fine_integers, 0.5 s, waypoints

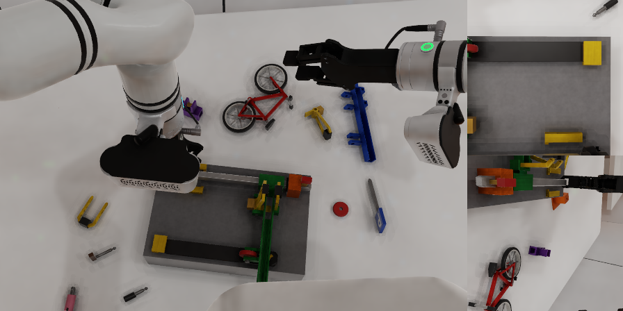R 477 -94 184, 42 77 -48, 5 51 86, 32. L 388 91 84, -1 0 -100, 21 98 0, 9. Camera 87 33 753, 42 -4 -91, -10 -100 0
47697,-9377,18354,3576,24100,13619,3225,38828,9063,8361,-3244,-31116,-52,904

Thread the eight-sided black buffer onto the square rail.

47801,-9331,18455,3477,24132,13583,3256,38869,8714,8323,-3399,-31183,91,0
